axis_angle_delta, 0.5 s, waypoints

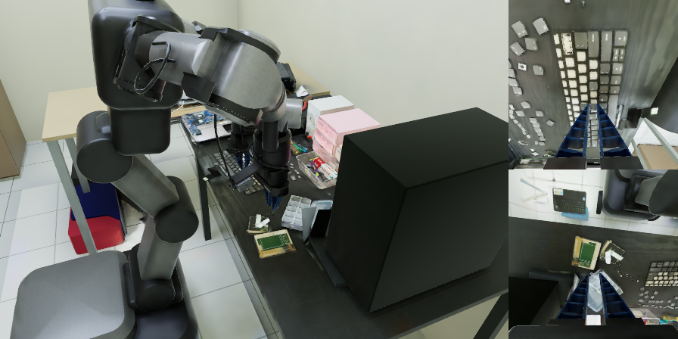R 242 -308 123, 1 0 -100, -14 99 0, 19. L 276 16 29, -1 0 -100, -99 -15 1, 14. Camera -76 -990 774, 30 76 -58, 93 -36 0

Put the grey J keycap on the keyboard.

right position: 0.0 0.0 0.0; gripper: 2.0
left position: -0.2 0.2 -0.8; rotation: -0.28 -0.90 0.34 0.1; gripper: 1.1
